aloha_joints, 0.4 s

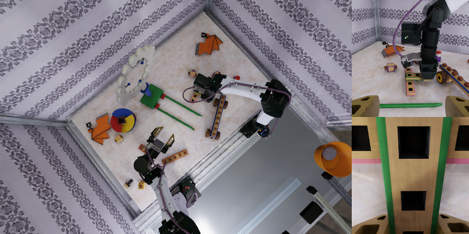R joints 20 109 72 -53 0 -1, 317 -188 25, 0 -1 -100, 36 -93 1, 31. L joints -1 80 30 46 72 1, 296 130 219, 26 -96 -3, -96 -26 5, 55. Camera 259 98 950, 9 -6 -99, -65 -76 -1
[-0.019, 1.395, 0.527, 0.804, 1.254, 0.011, 0.57, 0.341, 1.895, 1.259, -0.926, -0.001, -0.014, 0.32]

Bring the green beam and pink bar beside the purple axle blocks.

[-0.019, 1.395, 0.527, 0.804, 1.254, 0.011, 0.58, 0.338, 1.892, 1.260, -0.930, -0.001, -0.009, 0.58]
